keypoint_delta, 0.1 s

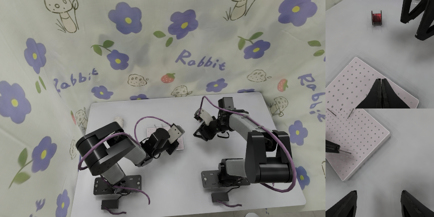R 159 825 370, -57 81 14, 60 29 74, 46. L 60 838 351, 65 53 55, 63 3 -78, 0. Camera 898, -1 86 52, 100 1 0

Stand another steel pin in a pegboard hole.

R500500500497499497503501503 L498502499505486508510486501
